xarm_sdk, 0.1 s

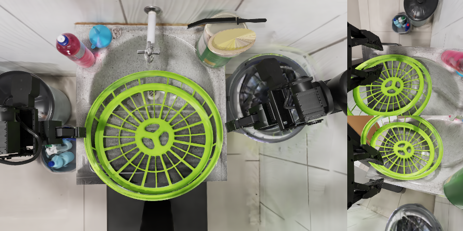R 288 -235 119, -23 35 -91, 17 -91 -39, 42. L 271 230 118, -6 -21 -98, 7 -98 20, 44. Camera 308 -10 853, 2 -6 -100, -1 -100 6
right.set_servo_cartesian([287.7, -235.0, 119.3, -156.9, 8.6, 14.2])
right.set_gripper_position(375)
left.set_servo_cartesian([271.3, 230.2, 117.7, 168.2, 4.1, 3.4])
left.set_gripper_position(396)

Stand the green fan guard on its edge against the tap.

right.set_servo_cartesian([287.7, -231.0, 105.3, -159.7, 14.6, 8.2])
right.set_gripper_position(384)
left.set_servo_cartesian([279.0, 230.3, 103.6, 167.8, 11.4, 4.3])
left.set_gripper_position(389)
